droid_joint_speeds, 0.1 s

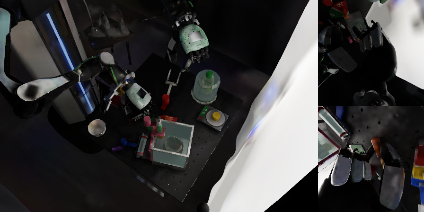R joints -26 -86 47 -82 -79 17, 376 -72 17, -4 16 -99, -100 -6 3, 16, tips 42 95 66, 44 51 72, 24 75 5, 38 75 -8, 53 71 -22. L joints 0 -47 54 17 23 34, 446 131 173, -21 -59 -78, 94 -34 0, 35, tips 21 -103 76, 22 -42 77, 16 -73 12, 32 -74 0, 49 -73 -10. Camera 724 -396 902, -28 41 -87, 82 57 0

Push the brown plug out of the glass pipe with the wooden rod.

[0.06, 0.64, -0.40, -0.08, 0.34, -0.17, 1.00, 0.000, 0.000, 0.000, 0.000, 0.000, 0.000, 0.000, 0.000, 0.000, 0.000, 0.000, 0.000, 0.000, 0.000, 0.000, 0.00, 0.00, 0.00, 0.00, 0.00, 0.00, 0.57, 0.000, 0.000, 0.000, 0.000, 0.000, 0.000, 0.000, 0.000, 0.000, 0.000, 0.000, 0.000, 0.000, 0.000, 0.000]
